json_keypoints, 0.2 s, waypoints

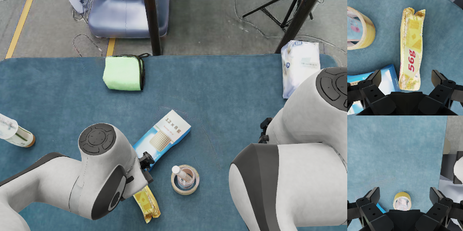R 330 -251 308, -2 -3 -100, -100 -1 2, 85. L 340 87 112, -4 -4 -100, -52 85 -1, 85. Camera 207 -53 880, 39 2 -92, -2 -100 -3
{"right": {"points": [332.5, -247.1, 427.9, 382.4, -250.4, 306.9, 277.5, -251.5, 309.1]}, "left": {"points": [344.8, 90.9, 232.0, 312.3, 131.3, 111.8, 366.7, 42.0, 112.6]}}

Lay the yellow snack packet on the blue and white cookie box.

{"left": {"points": [330.4, 94.3, 231.1, 305.6, 141.0, 111.3, 356.0, 49.2, 110.8]}}
